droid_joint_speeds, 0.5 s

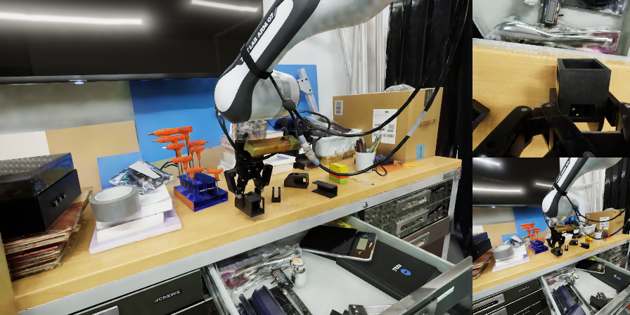R joints 12 22 1 -106 2 131 1, 627 147 396, 2 4 -100, -18 98 3, 45. Camera 98 374 652, 91 -34 -23, -36 -93 -7

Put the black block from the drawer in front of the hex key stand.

[0.03, 0.10, 0.00, 0.15, 0.00, -0.05, 0.15, 0.95]
